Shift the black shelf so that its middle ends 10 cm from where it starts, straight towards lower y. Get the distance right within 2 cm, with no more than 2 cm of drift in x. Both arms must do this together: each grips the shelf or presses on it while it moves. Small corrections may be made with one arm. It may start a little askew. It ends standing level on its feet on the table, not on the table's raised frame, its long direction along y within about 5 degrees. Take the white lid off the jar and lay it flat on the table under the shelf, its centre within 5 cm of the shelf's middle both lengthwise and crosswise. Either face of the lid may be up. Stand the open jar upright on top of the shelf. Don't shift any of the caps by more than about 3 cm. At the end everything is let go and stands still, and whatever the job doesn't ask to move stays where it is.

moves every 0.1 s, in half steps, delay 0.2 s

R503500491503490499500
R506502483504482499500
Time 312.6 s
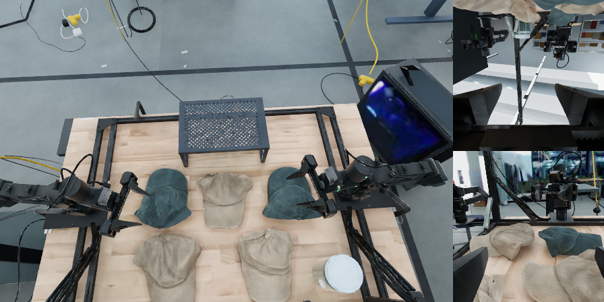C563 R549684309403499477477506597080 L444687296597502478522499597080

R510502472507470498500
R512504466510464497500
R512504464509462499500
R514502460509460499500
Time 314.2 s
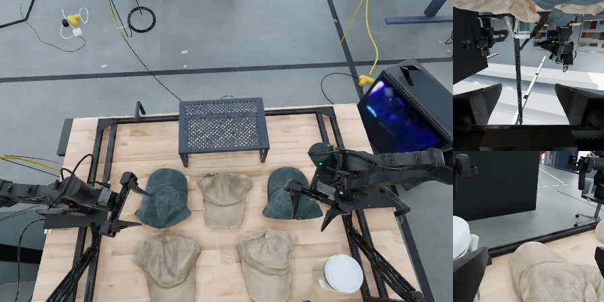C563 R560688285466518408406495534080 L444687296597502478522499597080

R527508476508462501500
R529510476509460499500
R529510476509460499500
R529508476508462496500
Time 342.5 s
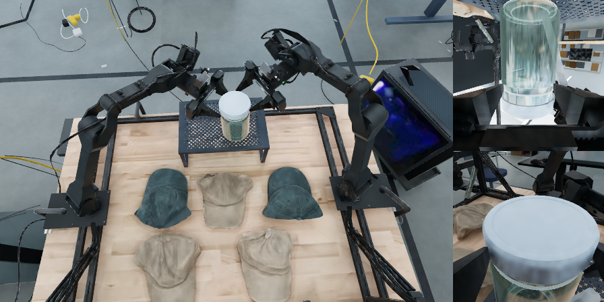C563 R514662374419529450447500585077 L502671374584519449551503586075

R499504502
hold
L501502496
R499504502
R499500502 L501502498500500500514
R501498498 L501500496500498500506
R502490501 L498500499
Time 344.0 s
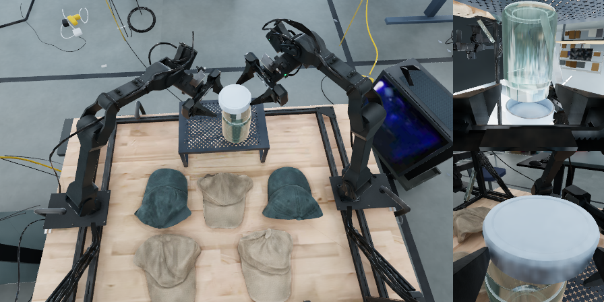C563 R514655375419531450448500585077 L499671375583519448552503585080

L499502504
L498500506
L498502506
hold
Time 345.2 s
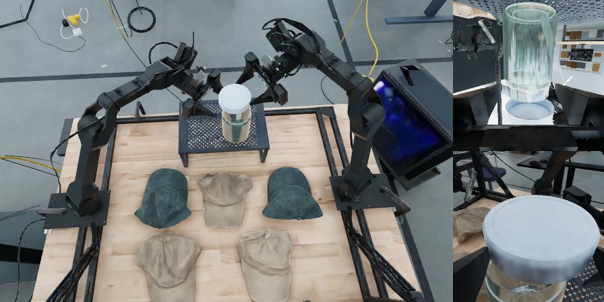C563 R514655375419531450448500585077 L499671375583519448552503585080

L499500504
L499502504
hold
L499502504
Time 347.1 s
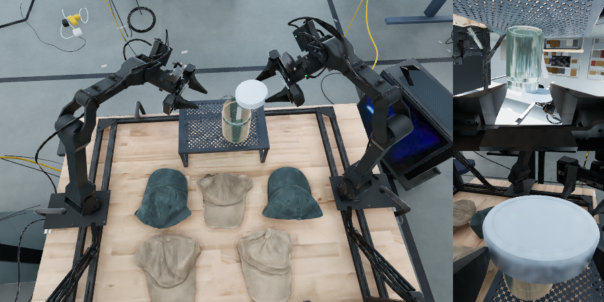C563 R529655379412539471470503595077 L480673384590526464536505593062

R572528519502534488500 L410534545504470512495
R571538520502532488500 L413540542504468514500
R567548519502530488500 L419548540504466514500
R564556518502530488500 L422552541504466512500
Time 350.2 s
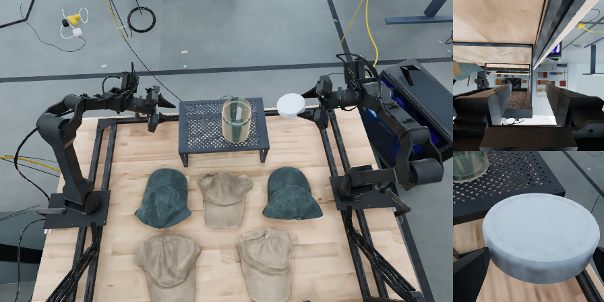C563 R565687387421557522525499597077 L451715400590544505493502600051

R494574500498504493500
R496562501498504495500
R487560500
R481566500
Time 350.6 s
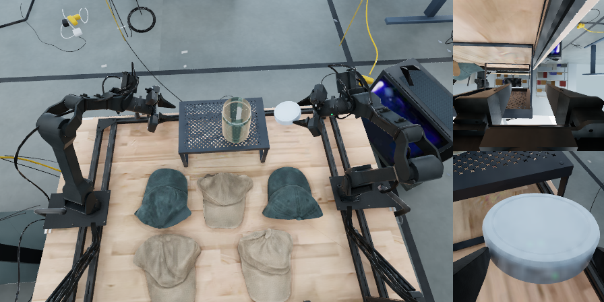C563 R563698387423560522527499596077 L451715400590544505493503600051

R484552497
R475542498
R460546499501498504500
R450554498501496509500
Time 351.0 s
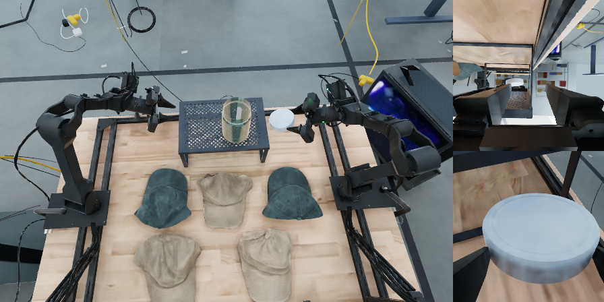C563 R560709387424560522527499596077 L451715400590544505493503600051

R450552498502496511500
R449544495502494513500
R448536492501492515500
R447526494504488518500
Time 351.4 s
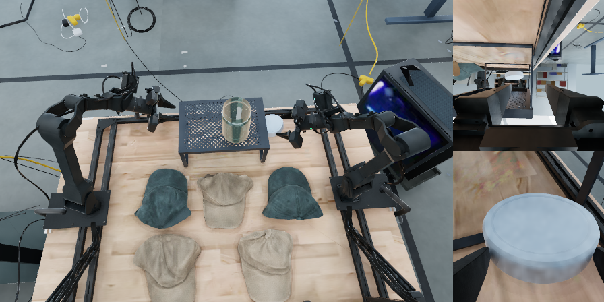C563 R551719386419555521525499597077 L451715400590544505493503600051

R445522494504486520500
R448518492504486520500
R451518494502488518500
R470512496502492511500
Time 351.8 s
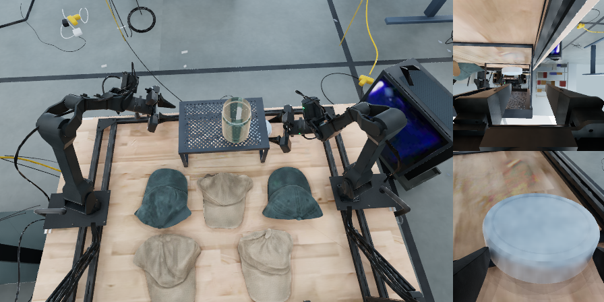C563 R540724385412544516517499598077 L451715400590544505493503600051

R474508495501494509500
R473510497500496506500
R475506498500496506500
R482506498501496504500
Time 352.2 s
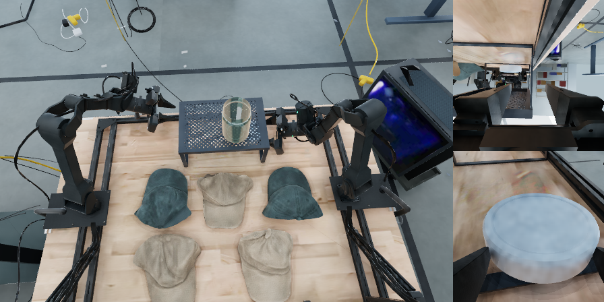C563 R532727384407535511511499599077 L451715400590544505493503600051

R482506498501498504500
R484504499
R486504497499498504500
R492502499
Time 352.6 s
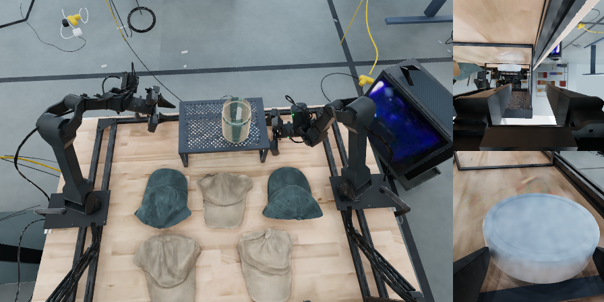C563 R528728383406532509509500600077 L451715400590544505493503600051

R494502500
R492502499501500503500
R491504497
R490502499501498503500
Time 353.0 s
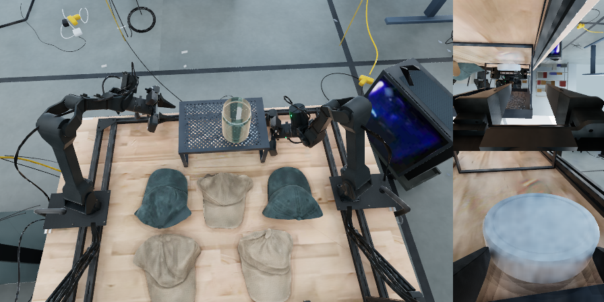C563 R527728383405531508509500600077 L451715400590544505493503600051

R494502500
hold
hold
hold
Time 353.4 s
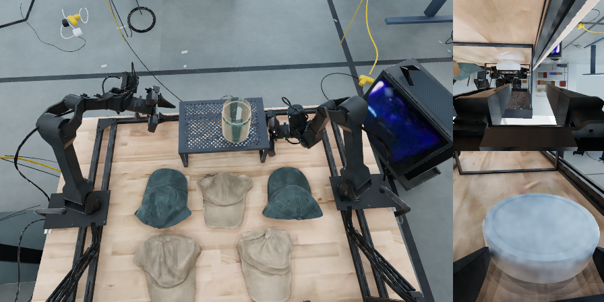C563 R525728383405530508508499600077 L451715400590544505493503600051

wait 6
R500500500500500500514
hold
hold
hold
hold
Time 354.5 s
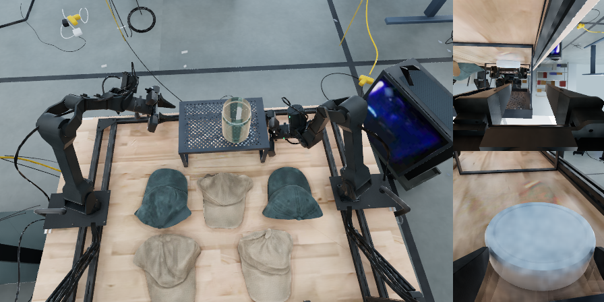C563 R525729383405530508508499600079 L451715400590544505493503600051

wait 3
R510498501499502497500
R518496502499502496500
R530490504501504492500
R543488504499506489500
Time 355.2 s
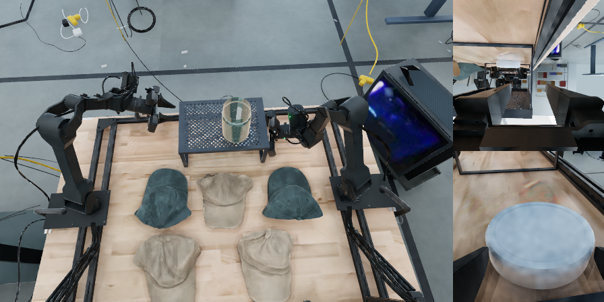C563 R526728383405531508509500600079 L451715400590544505493503600051

R552484509499510485500
R557484511496512480500
R557480520497510478500
R552480527498508476500
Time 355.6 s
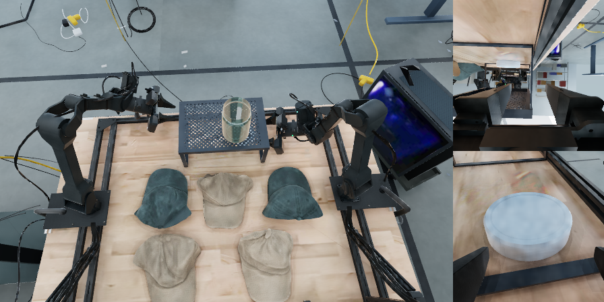C563 R537725385410541514515500599079 L451715400590544505493503600051

R530480547499496478500
R510480563501484479500
R496480573500474481500 L509500499
R490484573500470483500 L516500501
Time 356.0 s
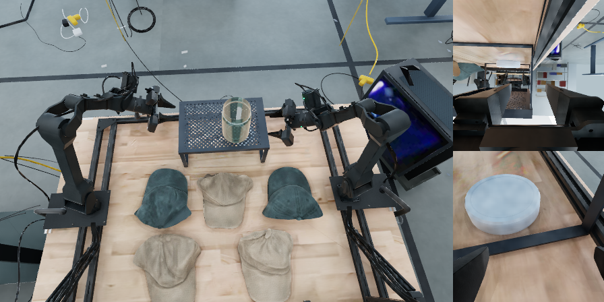C563 R544722392417553513515499599079 L451715400590544505493503600051

R476484557500476487500 L525502500
R467484541501482492500 L530500500
R457488519499492496500 L534498501
R454492505 L534500501
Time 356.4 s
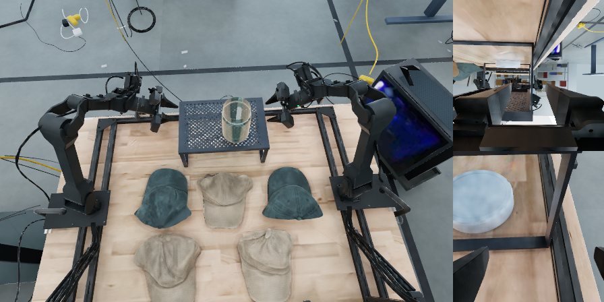C563 R539719406422562497496500600079 L455715400590544505493502600051

R463498498 L527500501
R473498497 L521502501
R487500500 L510500501
R496500501
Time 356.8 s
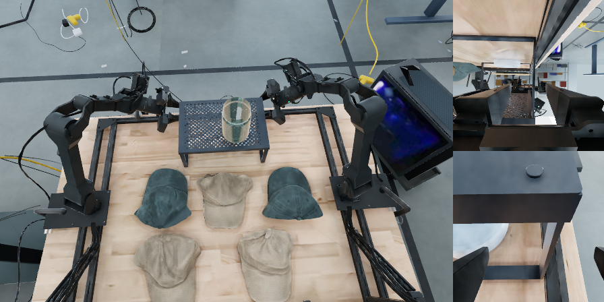C563 R533718406422563496495500600079 L460715400590544505493502600051

hold
hold
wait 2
R500500500500500500460 L501502498500500500460
R498500499499500502460 L500498500500500500460
